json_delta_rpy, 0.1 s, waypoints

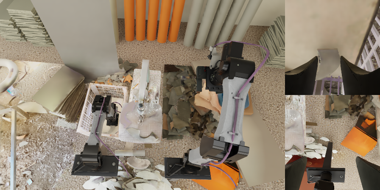R 274 -271 814, 43 2 -90, 0 -100 -2, 87. L 363 249 97, 22 8 -97, -1 -100 -8, 39. Camera -123 7 1436, 50 0 -86, 3 -100 1

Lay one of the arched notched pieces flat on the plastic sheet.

{"right": {"position": {"x": 0.1, "y": 0.1, "z": 0.2}, "rotation": {"roll": 0.0, "pitch": -0.1, "yaw": 0.0}}, "left": {"position": {"x": 7.4, "y": 2.6, "z": 2.6}, "rotation": {"roll": 1.5, "pitch": 0.1, "yaw": -1.2}, "grip": 0.00}}
